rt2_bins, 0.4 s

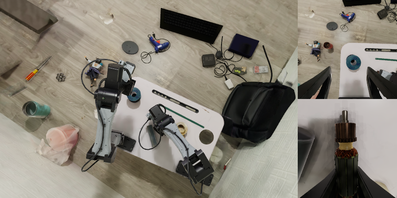R 168 27 287, -1 -3 -100, 95 -32 0, 29. L 279 272 566, 48 -1 -88, 0 -100 2, 59. Camera 112 92 1595, 12 5 -99, 40 -92 0

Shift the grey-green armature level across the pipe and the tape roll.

0 127 128 158 132 130 145 255 128 128 128 128 128 128 100
